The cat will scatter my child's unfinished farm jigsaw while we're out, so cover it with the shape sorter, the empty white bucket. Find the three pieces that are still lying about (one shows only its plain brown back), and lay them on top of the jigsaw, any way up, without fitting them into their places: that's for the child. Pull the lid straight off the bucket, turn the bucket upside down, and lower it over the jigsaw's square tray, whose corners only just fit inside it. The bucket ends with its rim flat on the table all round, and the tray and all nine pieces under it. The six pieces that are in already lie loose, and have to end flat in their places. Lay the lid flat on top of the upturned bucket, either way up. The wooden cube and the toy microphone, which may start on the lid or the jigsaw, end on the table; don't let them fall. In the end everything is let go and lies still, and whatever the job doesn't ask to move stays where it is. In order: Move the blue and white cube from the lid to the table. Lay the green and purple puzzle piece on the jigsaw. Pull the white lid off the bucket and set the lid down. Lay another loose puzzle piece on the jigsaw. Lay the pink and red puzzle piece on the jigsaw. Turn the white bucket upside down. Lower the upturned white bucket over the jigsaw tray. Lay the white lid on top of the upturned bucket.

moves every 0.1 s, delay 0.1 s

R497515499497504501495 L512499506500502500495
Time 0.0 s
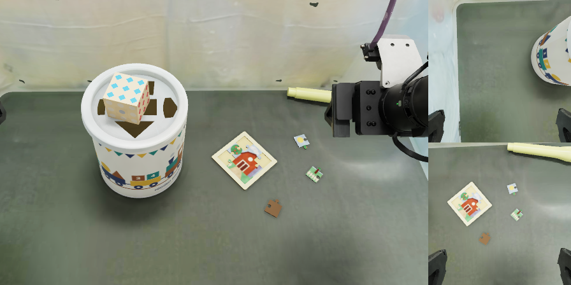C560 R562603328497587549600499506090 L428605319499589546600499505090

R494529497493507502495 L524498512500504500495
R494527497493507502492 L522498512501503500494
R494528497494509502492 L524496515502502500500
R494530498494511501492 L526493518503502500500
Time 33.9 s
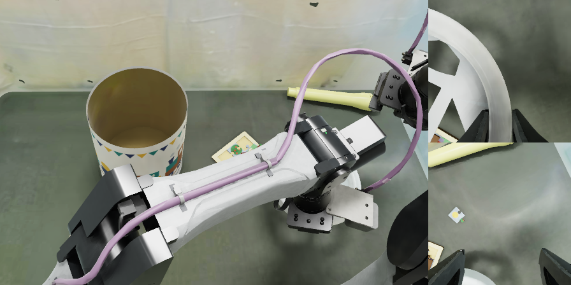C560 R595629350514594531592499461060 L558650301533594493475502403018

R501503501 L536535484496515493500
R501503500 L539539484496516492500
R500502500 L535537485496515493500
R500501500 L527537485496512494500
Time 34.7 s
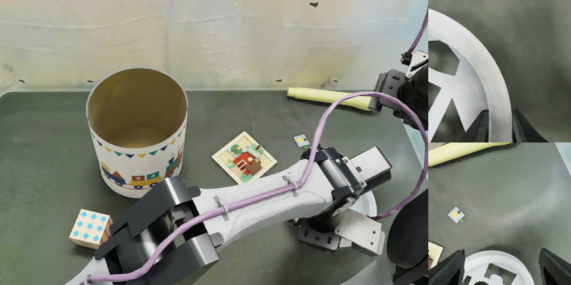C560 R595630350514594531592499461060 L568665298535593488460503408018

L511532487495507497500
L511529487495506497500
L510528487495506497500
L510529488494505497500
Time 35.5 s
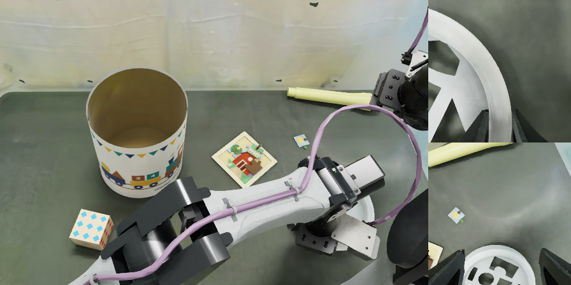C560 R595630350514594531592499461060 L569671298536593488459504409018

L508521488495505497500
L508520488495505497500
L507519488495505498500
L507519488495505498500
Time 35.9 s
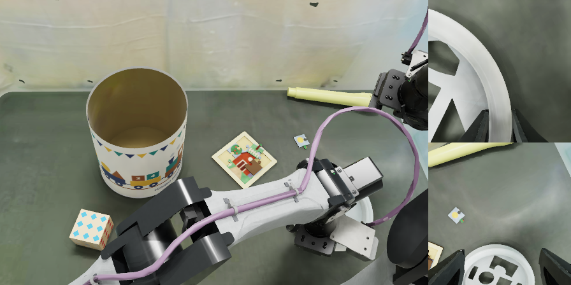C560 R595630350514594531592499461060 L569672298536592487459504409018

L506516488495505498500
L504511491496503499500
L503504495498502499500
L502499499
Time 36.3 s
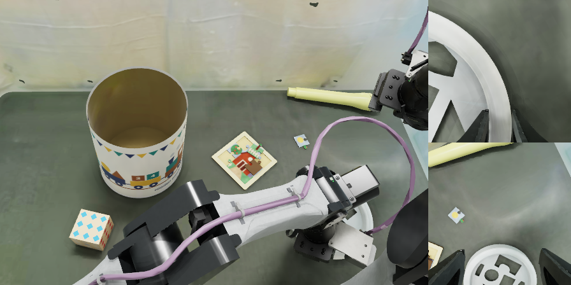C560 R595630350514594531592499461060 L571677295536591482455500411017

hold
hold
hold
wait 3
L500499501500500500520
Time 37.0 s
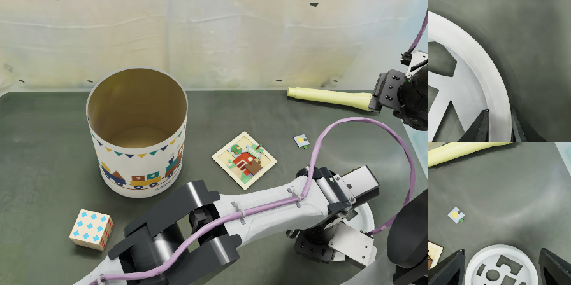C560 R595630350514594531592499461060 L571677294537591481455500411017

L500499501500500500520
L499499501500500500513
hold
L498501500
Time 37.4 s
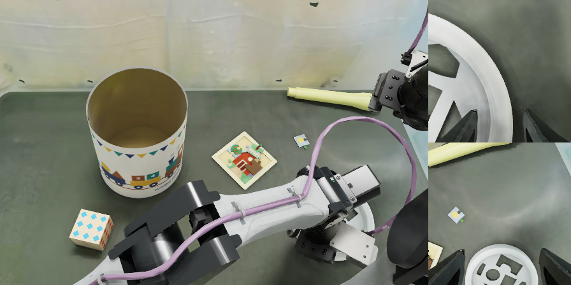C560 R595630350514594531592499461060 L571677294537591482454501411036

L498501500
L498501500
hold
L498488500
L498476500
L492463502499495501524
L487453504499491501524
L486458503499491501513
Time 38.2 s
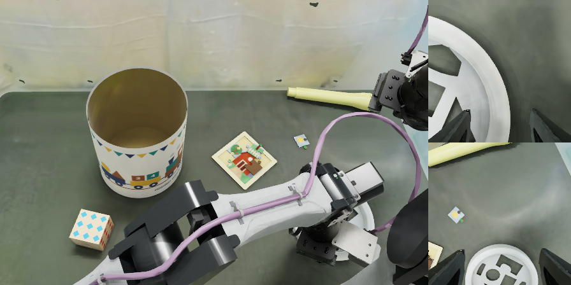C560 R595630350514594531592499461060 L571674294536591481455499411053

R494510504497495500495 L478456506500485501500
R487520508495489500495 L469460510500480502500
R481529512492483500492 L458465513500475504500
R475533514491479500493 L458465517501472503500
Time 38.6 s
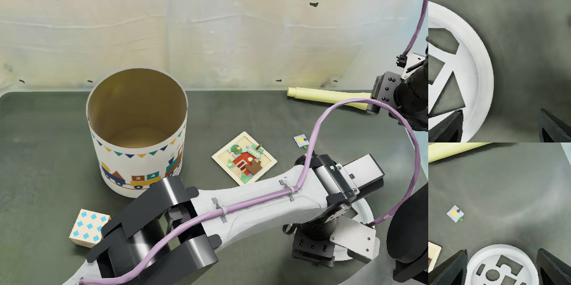C560 R594633351512595528593499465054 L564665293534592482465495406059

R480522512494482499500 L471471516502477500500
R482520511495482499500 L472473515503478499500
R482519511495481499500 L469475514503478499500
R483518510495483500500 L469478513503480499500
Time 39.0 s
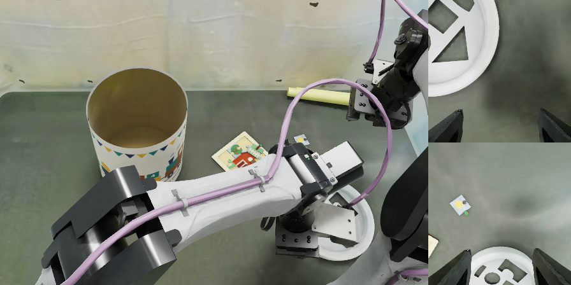C560 R588643355507597521598497481049 L552659295533594488485493401059

R482521510494482500500 L467473515504479498500
R482518511495482500500 L466472516504478498500
R483514512496483500500 L465475513504479498500
R481516514496481500500 L463476513504478498500
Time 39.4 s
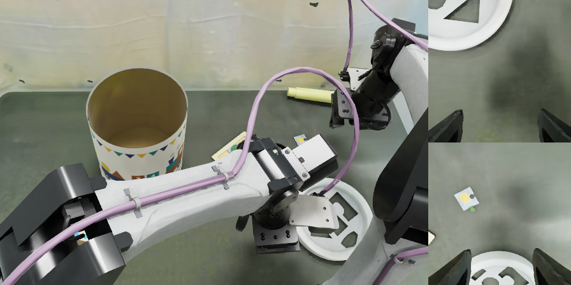C560 R582652356504599513600496496049 L541655297533594494503492400059

R480518515495480500500 L460477512504478499500
R482517513496482500500 L464480512504480499500
R482518511495482500500 L462479512504479499500
R482518509495481500500 L459481511504478499500
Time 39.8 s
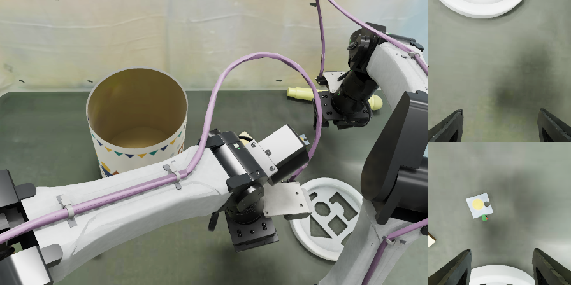C560 R577660360502600508599497512049 L530650299533594501521493402059

R484515510495482500500 L460483510503479500500
R486517507495483500500 L458482510504478500500
R489518505496485500500 L456483509503478500500
R491516502497487500500 L456487507502479501500
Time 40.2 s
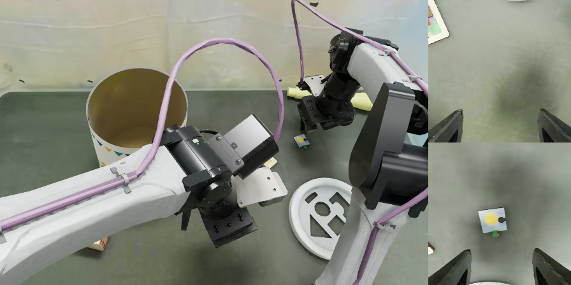C560 R572667363501600502596498527049 L519646301533594508538494408059

R494509503498491500500 L454486507502478501500
R496503502499494500500 L452487507502478502500
R498499501499495500500 L456490505502480502500
R498497501500496500500 L454489505502480502500
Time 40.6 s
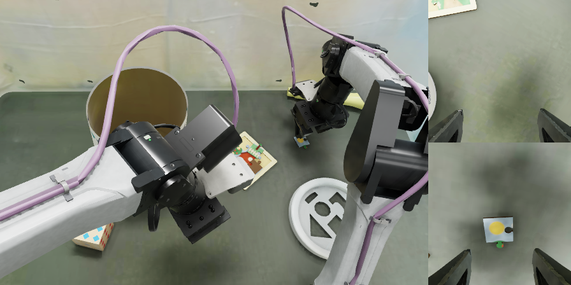C560 R571671363501600500594499533049 L507642303531594513554494416059

R498497501500496500500 L453490504502479502500
R498497501500497500500 L454491504502480502500
R498497501 L452490504502479503500
R499497501 L451490504502479503500
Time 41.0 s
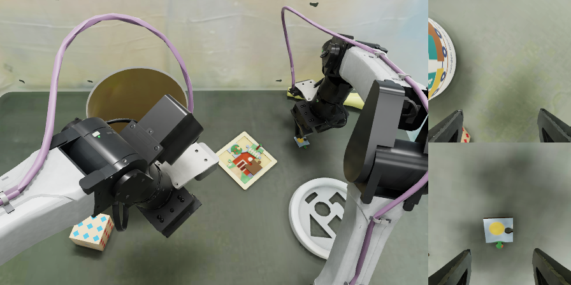C560 R571671363501600501594499535049 L495639304528594519569495427059

L453492503502480503500
L451492502502480503500
R500501497 L451492502502479503500
L454493502501481503500
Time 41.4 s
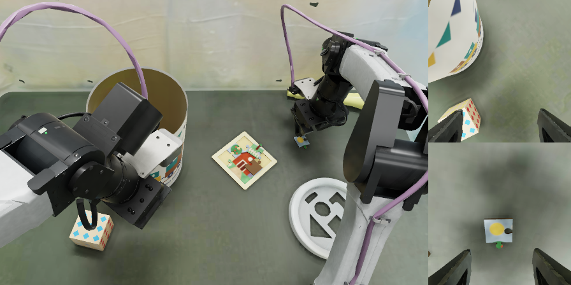C560 R571670364501600501593499536049 L483636307523594525581495441059

L453493501501480503500
L451494500501480503500
L456494500501482503500
L457494499501482504500
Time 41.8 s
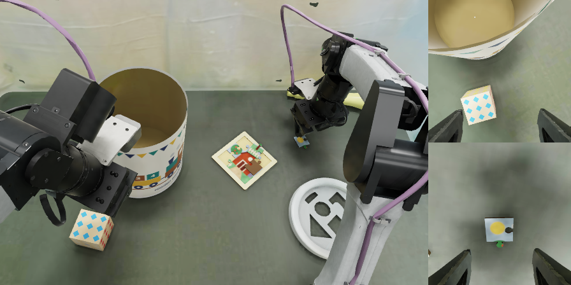C560 R571670364501600501593499536049 L470634309518594529591496458059

L461495499501483504500
L462494499502484503500
L467493499502486503500
L472493499502488503500
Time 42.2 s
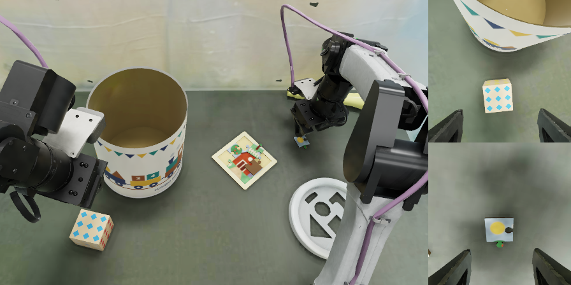C560 R571670364501600501593499536049 L459633310512595530596497473059

L477493499502491503500
L479492500503492503500
L481492501503493503500
L483491501504494503500
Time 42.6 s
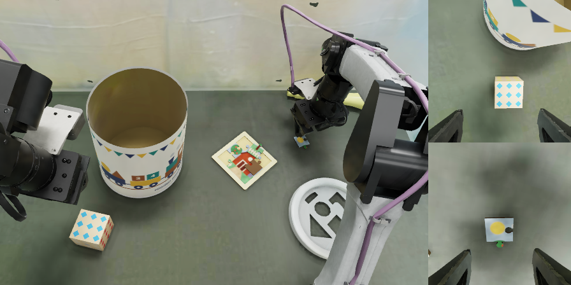C560 R571670364501600501593499536049 L454633310509595530598497482059

L484490501504494503500
L484489501504494503500
L484489501504494503500
L487490501504496503500
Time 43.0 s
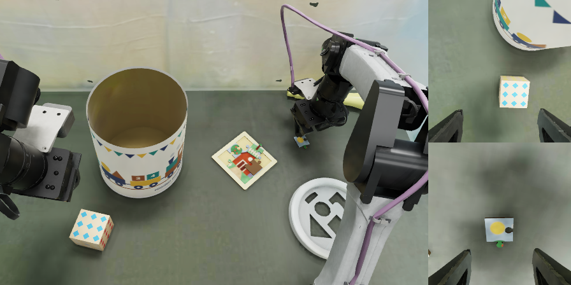C560 R571670364501600501593499536049 L451633310507595530599497486059

L490491500504497503500
L493491500504498503500
L493491500504498503500
L493491500504498503500
L493491500504498503500
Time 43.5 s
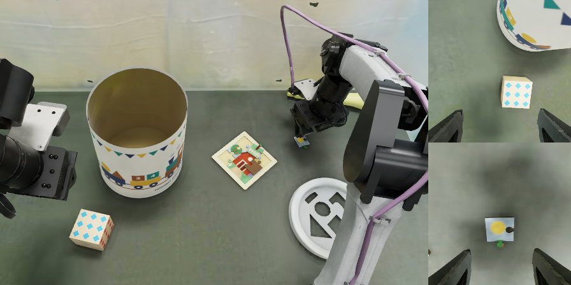C560 R570670363501600500593499536049 L450632310506595530599497488059

L494492501504498503500
L495495501502498502500
L497499501
hold
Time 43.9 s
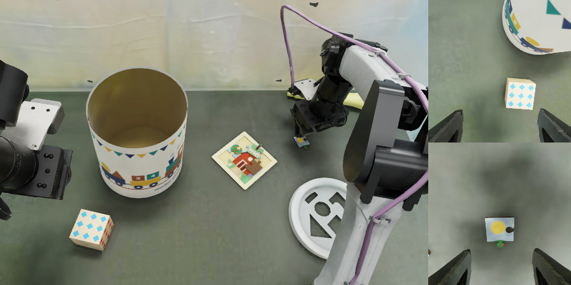C560 R570670363501600500593499536049 L448630311504594534599500489059

hold
hold
hold
R500509501
R500515501
